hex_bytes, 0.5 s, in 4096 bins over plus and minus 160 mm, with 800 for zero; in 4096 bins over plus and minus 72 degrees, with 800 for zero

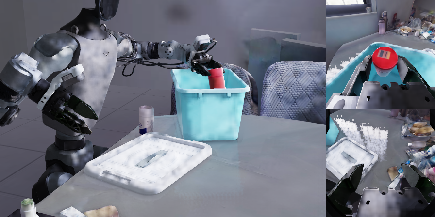R -153 272 775, 81 59 2, 1 1 -100, 82. L 160 252 1195, 49 22 -84, -87 7 -49, 48. Camera 451, 0 30 96, 100 0 0

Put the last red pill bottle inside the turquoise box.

80080080080080080000045E857930831614792F1D
